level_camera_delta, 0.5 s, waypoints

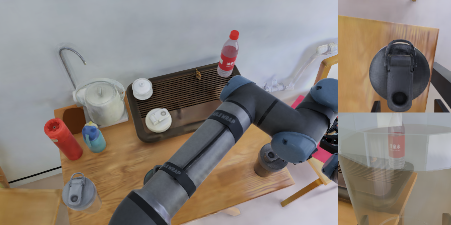R 492 805 417, -58 34 74, 79 0 61, 78. L 336 791 320, 0 100 0, 45 0 -90, 59. Camera 1007, 0 87 50, 100 0 0

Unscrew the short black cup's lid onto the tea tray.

R500500500500500500460 L512552513500504500499
